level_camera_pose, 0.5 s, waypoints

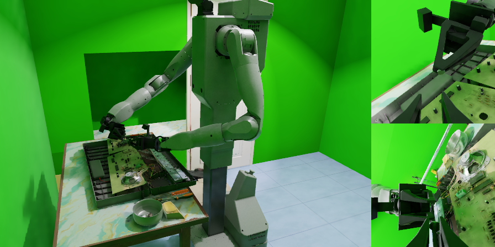R -351 602 1409, 58 17 -80, -45 88 -14, 12. L -299 612 1375, -96 6 27, 27 29 92, 22. Base. Camera 791, 0 34 94, 100 0 0
R412651602558517420455588486012 L425653594404506527527529592022 B500500500

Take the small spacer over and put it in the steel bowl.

R415651600559518421455588486009 L425653594404506527527530591022
